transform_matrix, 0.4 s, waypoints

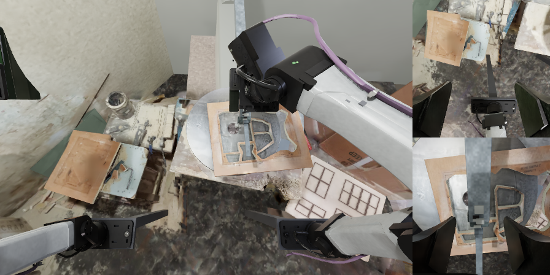R 340 -114 146, 49 -1 -87, 0 -100 1, 64. L 273 356 320, 48 1 -88, -1 -100 -2, 87. Camera 90 0 611, 32 0 -95, 0 -100 0
right matrix: 0.874 0.000 0.487 0.340 0.006 -1.000 -0.010 -0.114 0.487 0.012 -0.874 0.146; gripper: 0.064
left matrix: 0.875 -0.013 0.484 0.273 -0.021 -1.000 0.013 0.356 0.483 -0.021 -0.875 0.320; gripper: 0.087

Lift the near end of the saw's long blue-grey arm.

right matrix: 0.875 0.001 0.485 0.368 0.002 -1.000 -0.002 -0.113 0.485 0.003 -0.875 0.099; gripper: 0.065
